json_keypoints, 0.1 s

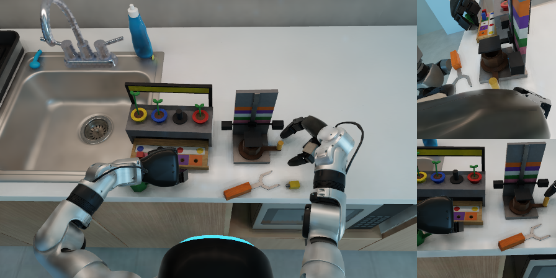R 389 -167 45, -18 86 -48, 96 6 -27, 90, tips -44 28 120, -48 130 116, -61 44 48. L 322 138 19, 29 14 -95, -12 -98 -18, 14, tips 37 79 119, 39 100 116, 60 45 47. Camera 2 -2 722, 51 4 -86, 5 -100 -2
{"right": {"points": [411.4, -270.4, 102.2, 336.3, -170.5, 59.5, 442.6, -164.3, 29.9], "thumb": [-43.6, 27.7, 119.5], "index": [-48.3, 129.8, 116.4], "middle": [-60.7, 44.1, 48.4]}, "left": {"points": [287.0, 121.4, 132.3, 319.7, 121.4, 15.6, 323.8, 154.9, 21.8], "thumb": [36.8, 79.4, 119.5], "index": [38.8, 99.8, 115.9], "middle": [60.3, 44.6, 47.5]}}

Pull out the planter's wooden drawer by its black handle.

{"right": {"points": [411.3, -270.6, 102.5, 333.5, -170.8, 60.6, 445.1, -164.3, 29.5], "thumb": [-43.6, 28.1, 119.6], "index": [-48.1, 129.2, 116.5]}, "left": {"points": [287.0, 121.3, 132.3, 320.1, 124.6, 16.2, 323.4, 151.5, 21.2], "thumb": [36.8, 79.5, 119.3], "index": [38.5, 99.1, 115.7]}}
